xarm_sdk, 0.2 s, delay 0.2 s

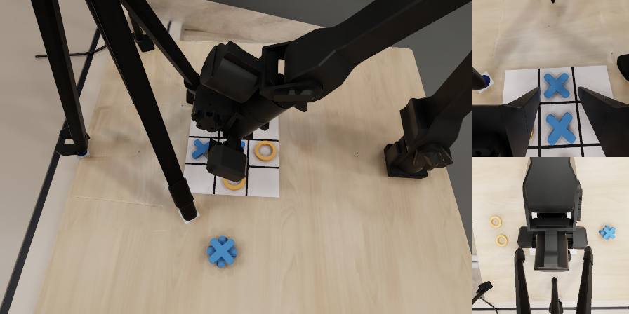R 362 -3 38, 57 -1 -82, -2 -100 -1, 49. Camera 295 285 544, 3 -46 -89, -100 -7 0
arm.set_servo_cartesian([361.7, -3.0, 38.0, -179.6, -34.5, -1.3])
arm.set_gripper_position(489)

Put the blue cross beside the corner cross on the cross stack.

arm.set_servo_cartesian([362.5, -1.1, 31.2, -179.8, -34.5, -1.0])
arm.set_gripper_position(503)
